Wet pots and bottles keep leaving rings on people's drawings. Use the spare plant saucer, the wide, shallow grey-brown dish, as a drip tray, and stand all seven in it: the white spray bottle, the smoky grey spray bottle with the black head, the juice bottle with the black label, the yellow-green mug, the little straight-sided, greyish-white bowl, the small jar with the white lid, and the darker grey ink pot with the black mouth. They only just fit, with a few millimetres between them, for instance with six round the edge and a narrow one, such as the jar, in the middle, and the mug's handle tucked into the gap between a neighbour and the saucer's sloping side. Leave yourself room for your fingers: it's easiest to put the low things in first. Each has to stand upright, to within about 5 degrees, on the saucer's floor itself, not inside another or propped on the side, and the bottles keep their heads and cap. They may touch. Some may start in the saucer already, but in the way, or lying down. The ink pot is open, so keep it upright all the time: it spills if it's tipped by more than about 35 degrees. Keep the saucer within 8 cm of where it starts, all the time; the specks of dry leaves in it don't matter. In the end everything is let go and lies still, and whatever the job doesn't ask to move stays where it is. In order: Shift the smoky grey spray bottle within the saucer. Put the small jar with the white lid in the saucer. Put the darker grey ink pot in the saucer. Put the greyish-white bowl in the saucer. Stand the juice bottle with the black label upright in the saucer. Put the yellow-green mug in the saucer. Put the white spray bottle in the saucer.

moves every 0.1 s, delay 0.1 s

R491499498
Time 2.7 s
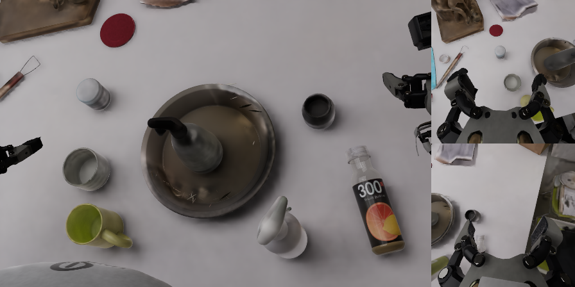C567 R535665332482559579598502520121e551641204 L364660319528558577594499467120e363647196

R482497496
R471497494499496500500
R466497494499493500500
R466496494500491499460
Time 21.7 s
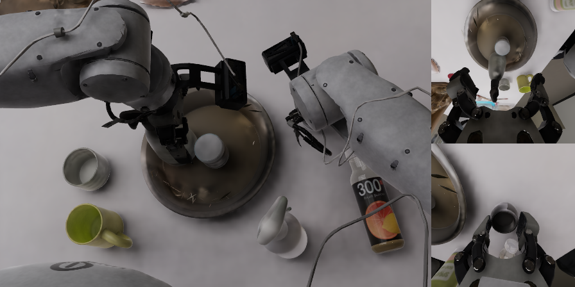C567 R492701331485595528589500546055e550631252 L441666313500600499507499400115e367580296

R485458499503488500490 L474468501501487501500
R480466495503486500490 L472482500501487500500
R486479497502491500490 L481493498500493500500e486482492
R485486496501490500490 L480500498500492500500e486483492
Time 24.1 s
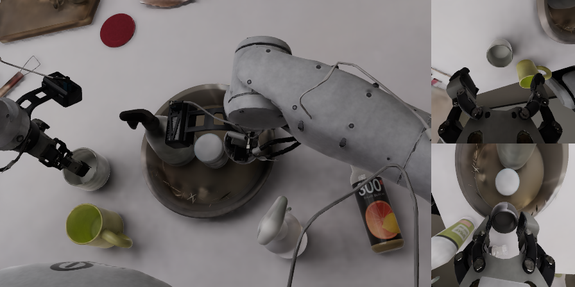C567 R458687312467594501507501600055e544621267 L376683310499600500582501443115e322580267

R500497503 L493520498
R500497502e501493503 L496513497
R500498502e501493503 L497511498
L498511499
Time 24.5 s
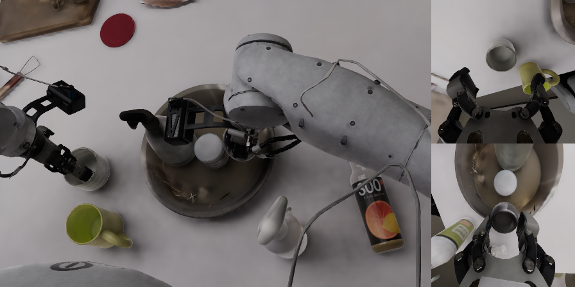C567 R458686313466594502507500600055e544620267 L374690309500600500583500444115e322583267

L498509498
L498507498
L499507499
L499505499
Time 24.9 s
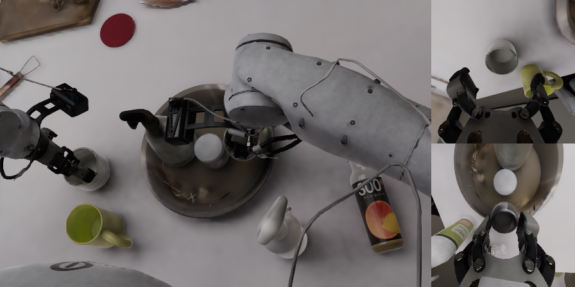C567 R458686313466594502507500600055e544619267 L373693309500600500583500444115e323584268

L499505499
L499506499
L499506498
L499506498
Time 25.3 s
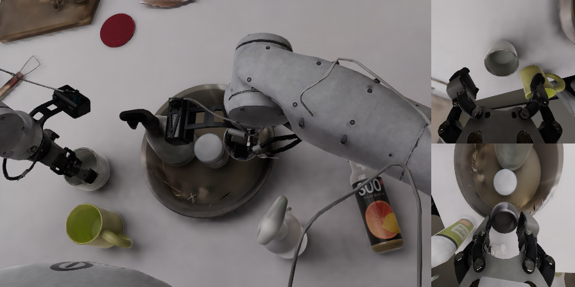C567 R458686313466594502507500600055e544619267 L373695309500600500583500444115e323585269

Re501494503 L499506499
Re501494503 L499505499
L499503499
hold
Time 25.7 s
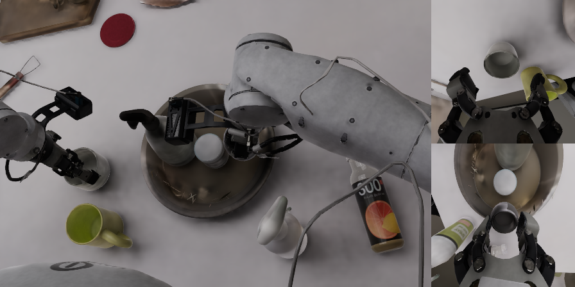C567 R458686313466594502507500600055e545618268 L373697309500600500583500444115e324585269

hold
hold
hold
hold
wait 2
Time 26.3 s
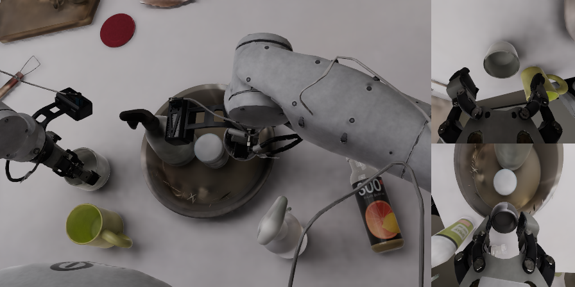C567 R458686313466594502507500600055e544618268 L373697309499600500583500444115e324586270

R499508500 L500507500
R499517500 L500515500
R498525497 L500519499
R497528497 L499520499
R497526497 L499516499
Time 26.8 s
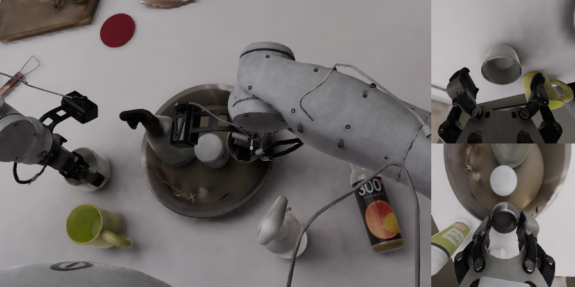C567 R458694313466594503508499600055e543620268 L373704309500600500583500444115e325588272

R497522497 L499512498
R497516497 L500506499500500500460
R498512498 L500503499500500500460
R498508499 L500501500500500500471
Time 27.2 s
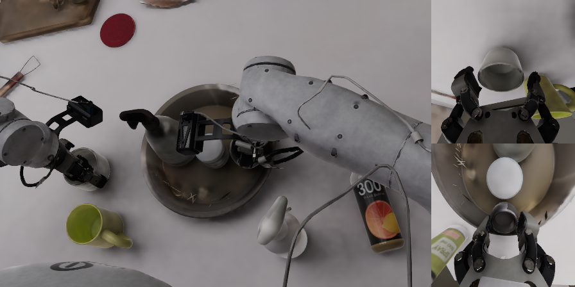C567 R457701313466594503508500600055e541623267 L373707309499600500583500444097e327590273

R498506498 L500501500500500500483
R499505498500499499514 L500501500500500500483
R500505498500499499512 L500501500500500500483
R500503498500500500509 L500492500
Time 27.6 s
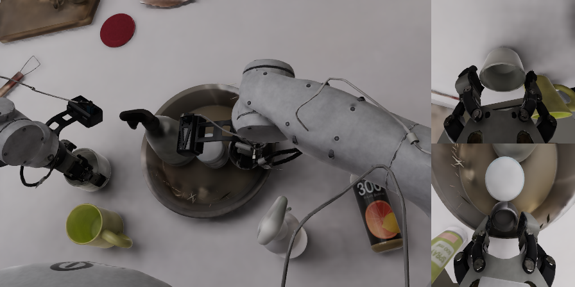C567 R457703313467594503507500600061e541624267 L373707309499600500583500444091e326590272

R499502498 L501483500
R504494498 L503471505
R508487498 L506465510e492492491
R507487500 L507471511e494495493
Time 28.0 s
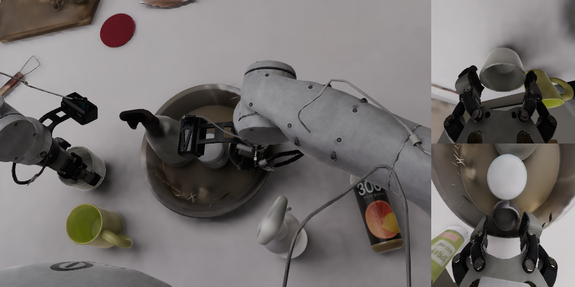C567 R458702312466594502507500600066e542623266 L373699309499600499582500443087e325587271

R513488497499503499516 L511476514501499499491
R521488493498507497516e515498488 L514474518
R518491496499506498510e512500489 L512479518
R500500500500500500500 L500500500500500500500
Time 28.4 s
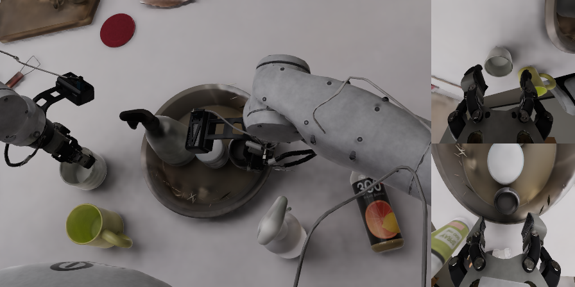C567 R464697311469595503513501599080e546621264 L377690314499600499583500444074e325585271

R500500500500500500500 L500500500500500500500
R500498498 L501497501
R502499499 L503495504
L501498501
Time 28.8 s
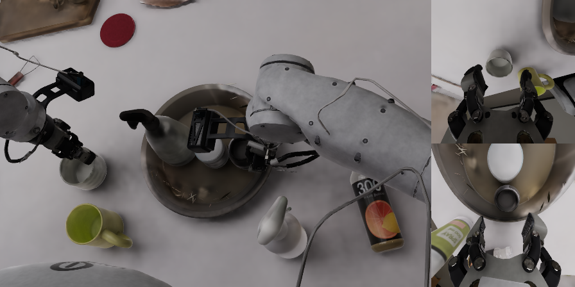C567 R465696311469595503514501599081e547621263 L378689315499600499583500444074e326585272

L501499501
R504492499 L497504498500500500540
R509484498 L492509495500500500540
R519484496499504499500 L486516489500500500529
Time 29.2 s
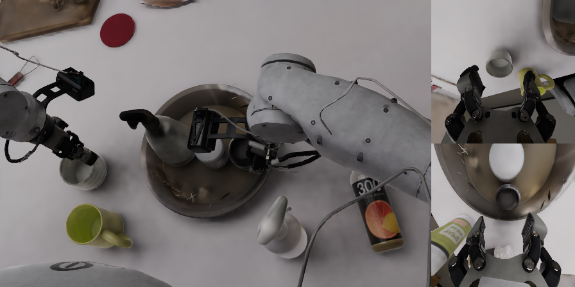C567 R466694310469595503514502599081e549621262 L377690315499600500582500443096e325585271

R526487493498508497500 L484519486500500500511
R530496491498513496500 L487523487
R529501490497515496500 L491526491
R530505486495516495500 L495525494
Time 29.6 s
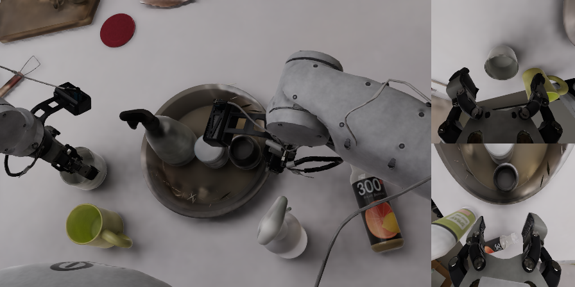C567 R476691308473596504529504596081e555617257 L372698311500600501582501443116e323587269

R530505487496516495500 L498522496
R530505487496516495500 L499516498
R531505487496516495500 L499512498e501510500
R529505488496516496500 L499507499499500500460e500508498
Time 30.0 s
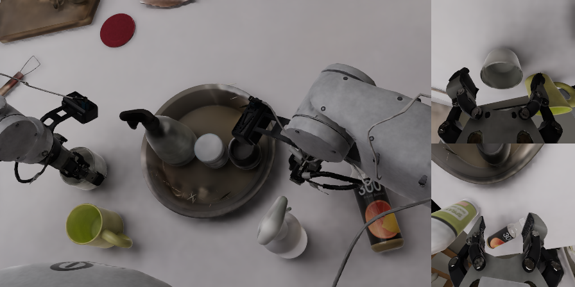C567 R489693303481598504552506585081e560615251 L371705310499600500582501443116e325590271

R529505488496517495500 L500504499499499499460
R526505489496516495500 L499502500500500500470
R523504489495516496500 L500501499500500500484
R521503491495516495500 L500501499500500500484
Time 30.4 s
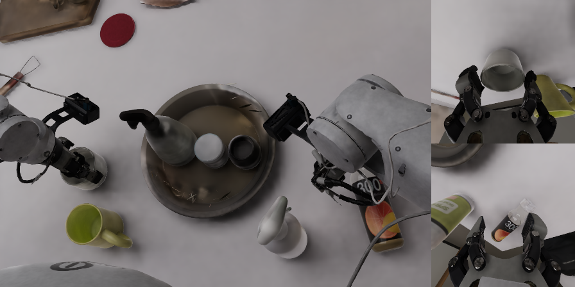C567 R500695298489599502572507569081e564613245 L371706310500600500583500444090e325592270

R520503492496516495500 L500501499500500500484
R516503493496516495500 L500492499
R514503494496517495500e501494502 L501483500
R509502496496516496500e500494506 L505473508
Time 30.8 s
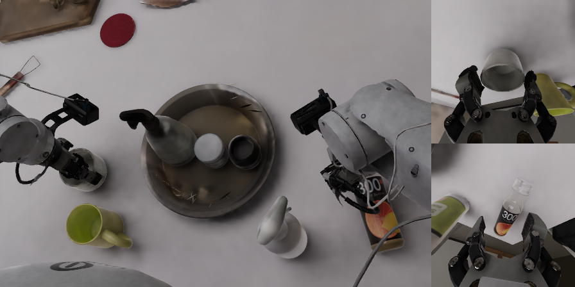C567 R508696295496600497587505549081e565612243 L371705310499600499582500443090e325591270

R508501498496514495500 L510467514
R504501499498509497500 L509476513
R502501498498508498500 L512483517501499499490
R505501497497511497500 L516485520
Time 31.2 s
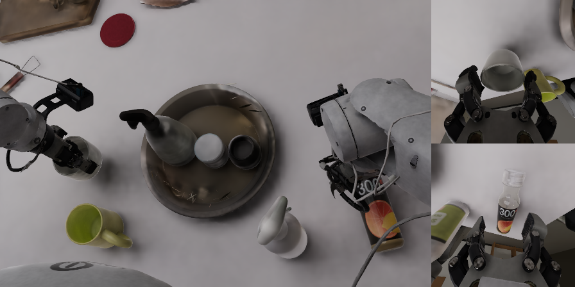C567 R511696294501600494595501531081e565611245 L374695313500600499583500444090e325588270

R505502497498507498500 L520487528502499500490
R505501498499503499500e502492503 L521491528
R503501498e502490503 L521494527501499500490e518508518
R503500500 L521494528e519510517
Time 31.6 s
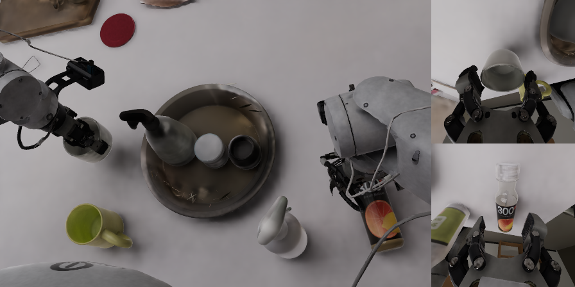C567 R513697293502600491597500522081e565610246 L382691323500600500583500445090e331588277

L522495527500498500490
L523495526
L524495524
Re501493503 L524495522500499500490
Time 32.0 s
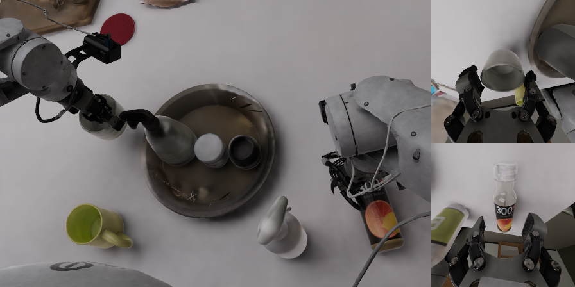C567 R513697293503600491598500522081e565609246 L391690333499600500584500446090e340591284

Re501492504 L527494520
L528494519500498499490
L530494516
L530495514
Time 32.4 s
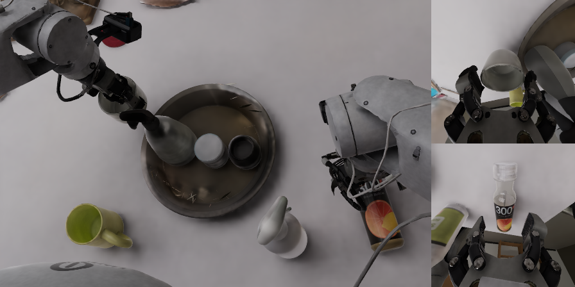C567 R513697293503600491598499522081e565607247 L402688341500600499585500448090e350592290

L532495510501499500490
L532494507
Re500492504 L533494504500499500490
Re500492504 L533494503
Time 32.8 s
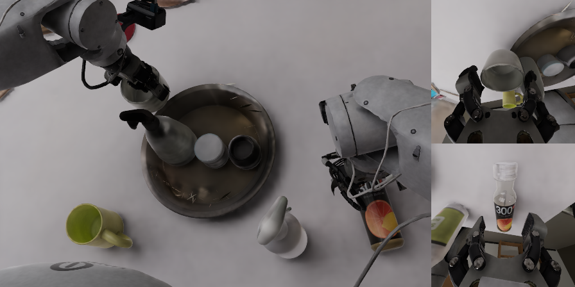C567 R513697293502600491598500522081e565607247 L415686344500600500586500449090e360594294

L533494501500499500490
L533494500
L532494499500498499490
L531494499
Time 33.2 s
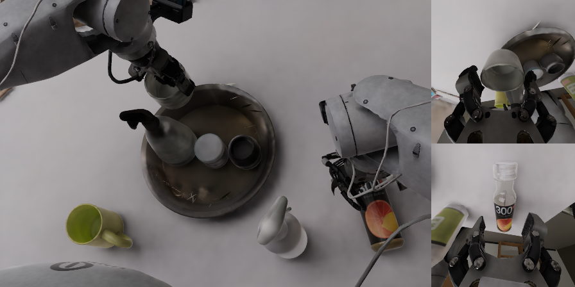C567 R513697293503600491598499522081e565606248 L428685344499600500587500450090e371594296

L528495498
L527496498
Re500493504 L523498497500499500490
Re500493504 L519500495
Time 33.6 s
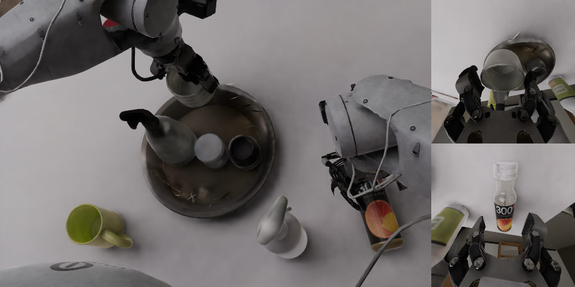C567 R513697293502600491598500522081e565605248 L439683343500600500587500452090e379595297

R502499501 L511500496
L507502495500498500490
L504504494
L504504493
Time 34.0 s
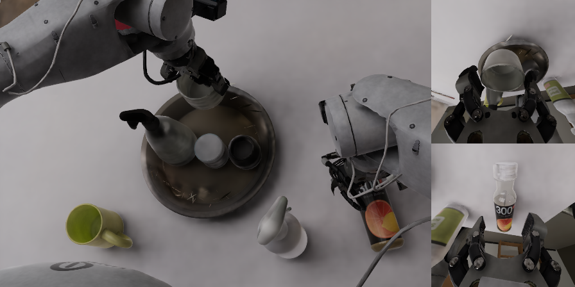C567 R513697293503600491598499522081e565604249 L443684341499600500589501454090e382596297

L502503495
L500503495500499500490e499496501
L499502497e499495501
L497501499
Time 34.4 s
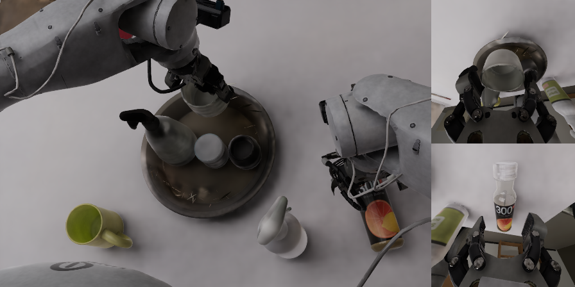C567 R513697293503600491598500522081e565603249 L444686339500600500589500454090e382596297

Re500494503 L498501499
Re500494504 L498501498
L498502497499499500490
L497503496
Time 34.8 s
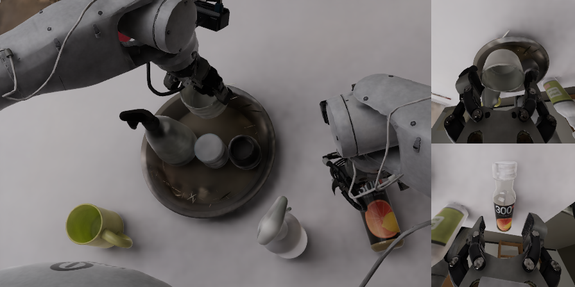C567 R514697293503600491598499522081e565602250 L443687338500600500589500454090e381596297

L497503497
hold
hold
hold
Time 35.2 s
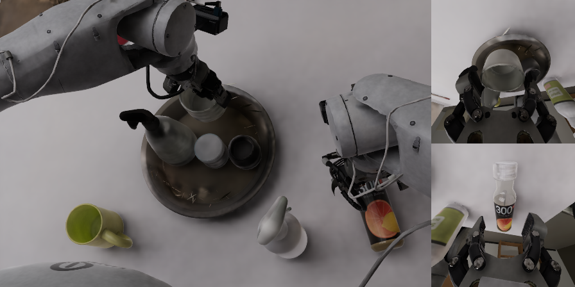C567 R513697293503600491598500522081e565602250 L443688337500600499589500455090e381596297

hold
R500508500 L498507499
R500515500 L497515497
R500523497 L495523494
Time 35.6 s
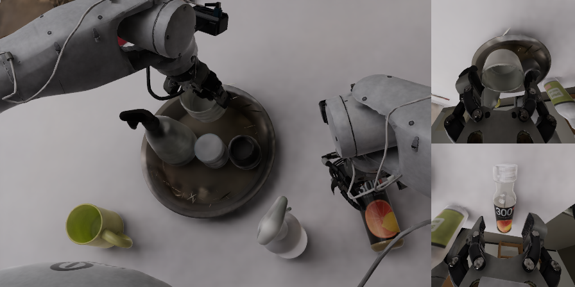C567 R513698293502600491598499522081e565603250 L442690337500600500589500455090e381597297

R500528496 L494526495
R501527495 L495523495
R501523495 L496519496
R501516497 L498514497
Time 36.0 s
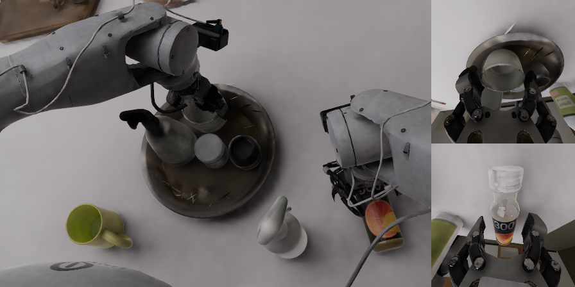C567 R513708293503600491598499522081e563606252 L440699335500600499589500455090e380602296

R501512497 L499511497
R501507499500500500460 L500508498
R500504498500500500460 L500506499
R500502499500500500463 L500504500501500500514
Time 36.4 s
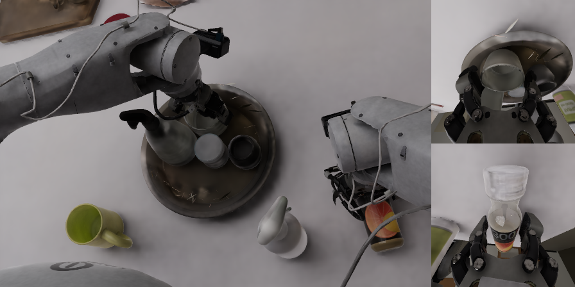C567 R513712292503600491598499522063e562608252 L440703334500600499589500455090e380604295

R500501499500500500475 L500502500501500500512
R500501499500500500475 L500501499500500500509
R500501499500500500475
R500491500 L499491500
